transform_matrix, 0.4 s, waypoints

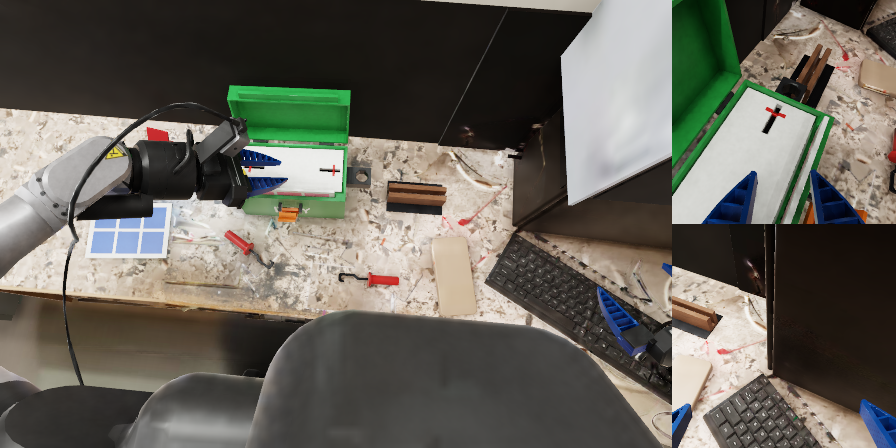R 242 -414 268, 74 32 -59, 41 -91 2, 102. L 400 145 194, 27 -79 -55, -89 -42 18, 33. Camera 125 17 914, 26 2 -97, 8 -100 0
right matrix: 0.532 0.406 0.744 0.242 0.254 -0.914 0.317 -0.414 0.808 0.021 -0.589 0.268; gripper: 0.102
left matrix: 0.375 -0.887 0.269 0.400 -0.438 -0.425 -0.792 0.145 0.817 0.180 -0.548 0.194; gripper: 0.033

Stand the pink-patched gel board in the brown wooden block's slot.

left matrix: 0.076 -0.996 0.048 0.390 -0.738 -0.089 -0.669 0.139 0.671 0.015 -0.742 0.178; gripper: 0.031
